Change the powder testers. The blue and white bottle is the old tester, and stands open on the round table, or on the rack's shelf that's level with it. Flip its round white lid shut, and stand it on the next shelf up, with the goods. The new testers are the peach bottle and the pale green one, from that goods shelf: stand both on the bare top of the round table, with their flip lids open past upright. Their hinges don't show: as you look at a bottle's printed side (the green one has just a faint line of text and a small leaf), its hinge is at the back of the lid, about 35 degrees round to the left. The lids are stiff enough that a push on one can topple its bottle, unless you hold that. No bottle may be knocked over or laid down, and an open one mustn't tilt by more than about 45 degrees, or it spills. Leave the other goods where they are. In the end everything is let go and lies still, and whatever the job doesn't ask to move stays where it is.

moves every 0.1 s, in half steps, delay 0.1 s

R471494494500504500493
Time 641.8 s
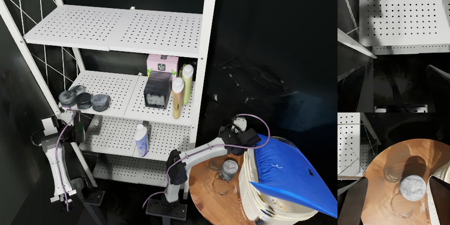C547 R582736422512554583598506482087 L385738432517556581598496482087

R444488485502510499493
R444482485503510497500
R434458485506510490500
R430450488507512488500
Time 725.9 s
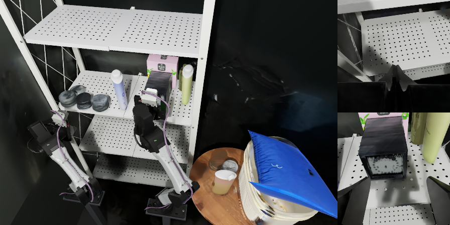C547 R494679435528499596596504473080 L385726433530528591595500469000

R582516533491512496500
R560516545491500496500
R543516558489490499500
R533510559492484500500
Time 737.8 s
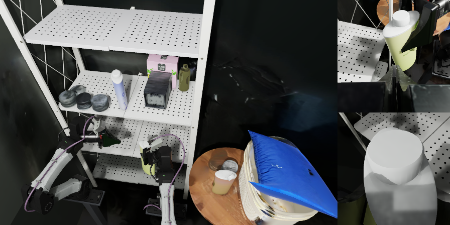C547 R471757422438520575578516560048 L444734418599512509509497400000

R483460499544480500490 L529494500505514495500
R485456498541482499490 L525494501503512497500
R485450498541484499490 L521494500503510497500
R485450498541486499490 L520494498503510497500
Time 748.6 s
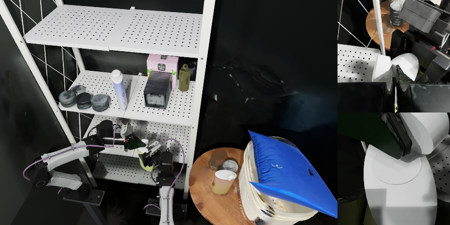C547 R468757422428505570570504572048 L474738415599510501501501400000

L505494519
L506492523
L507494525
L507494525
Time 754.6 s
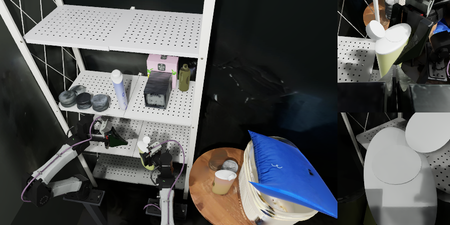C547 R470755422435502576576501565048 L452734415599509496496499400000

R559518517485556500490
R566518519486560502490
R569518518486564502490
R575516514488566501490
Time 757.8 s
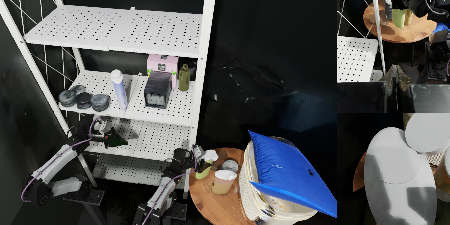C547 R559761408593508537537502407048 L452734415599509496496499400000

R543548521499496498490
R540546516498498499490
R521534515
R507522510503494497490
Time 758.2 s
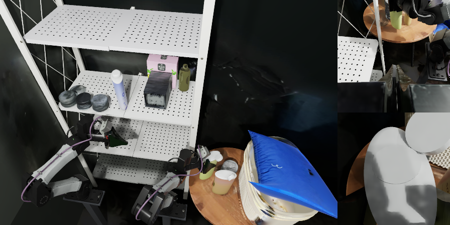C547 R566769410593511536536500407048 L452734415599509496496499400000

R500522506505494496490
R498536501
R498544499
R496542499
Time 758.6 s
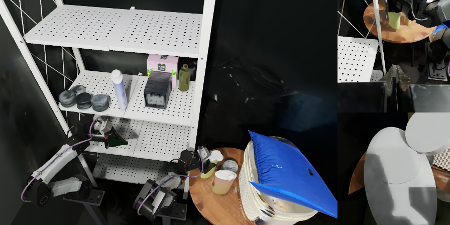C547 R567770412593507537537503407048 L452734415599509496496499400000

R496536499
R495528497
R495530497
R495532497
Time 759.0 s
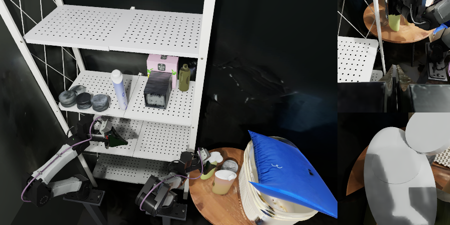C547 R567773412593507537537503407048 L452734415599509496496499400000

R495532497
R495530495494498502490
R495524495
R495522495494498502490
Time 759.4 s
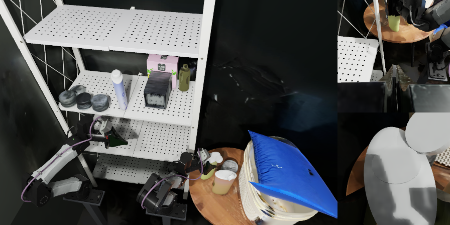C547 R567773412593506537537504407048 L452734415599509496496499400000

R494526493492498502490
R494526493493498504490
R494524493493498504490
R495516497
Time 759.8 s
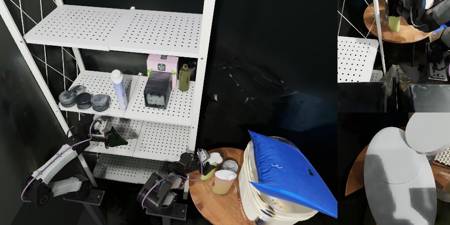C547 R567775412593507537537503407048 L452734415599509496496499400000

R498512499
R498512499
R498512499
R498512499
R498512499
R498512499
R498512499
R498512499
R498512499
R498510499
R498510499
R498510499
R498510499497500503525
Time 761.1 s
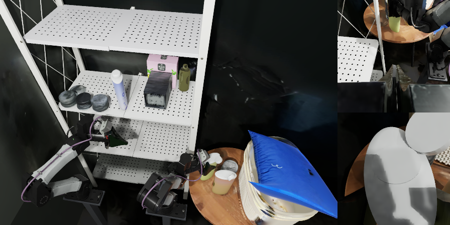C547 R566775412592506538538503407048 L452734415599509496496499400000

R498510499497500503525
R498510499497500503523
R499510496
R501508496
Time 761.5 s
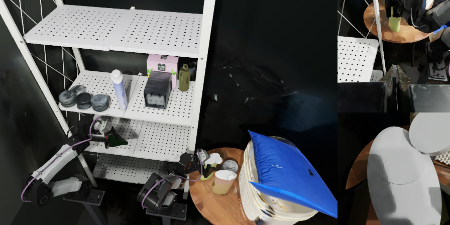C547 R566775412592507538538503408071 L452734415599509496496499400000

R501508496
R499506498
R474492489
R450480479
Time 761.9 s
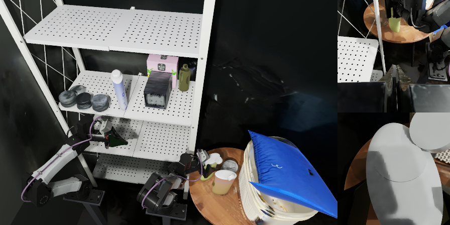C547 R566776412592508538538502408071 L452734415599509496496499400000

R431464469
R432466459498508501500
R441484452489512505500
R443466452486514508500
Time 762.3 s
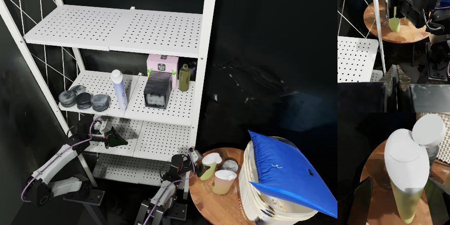C547 R554768410590502544544506410071 L452734415599509496496499400000

R444430449489516505500
R455392452493516504500
R473380447492520502500
R495424452490522503500
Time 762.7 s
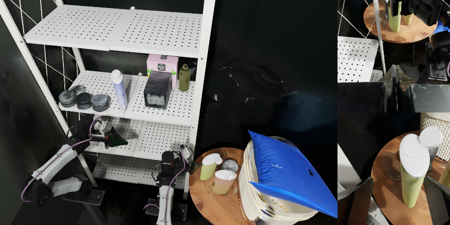C547 R543754408588504547546506412072 L452734415599509496496499400000

R504468462490520501500
R508508475485514500500
R504508484489510499500
R503502489496508499500
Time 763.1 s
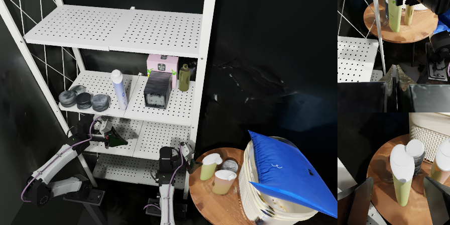C547 R543748403591506541541504409072 L452734415599509496496499400000

R502498491498506501500
R502496493
R501494498
R500490500
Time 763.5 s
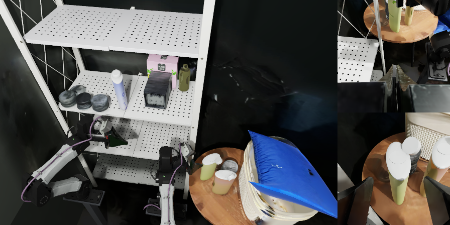C547 R543749402592507538539501408072 L452734415599509496496499400000

R500490500
R500494500
hold
hold
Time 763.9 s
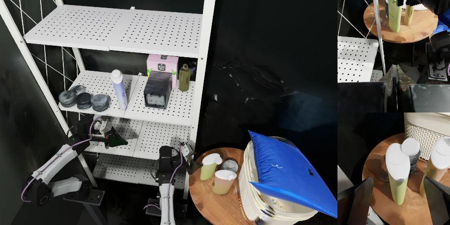C547 R543748402592507538538502408072 L452734415599509496496499400000

hold
hold
hold
hold
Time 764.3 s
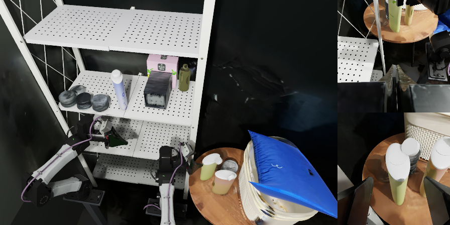C547 R543748402592507538538502408072 L452734415599509496496499400000

hold
hold
hold
hold
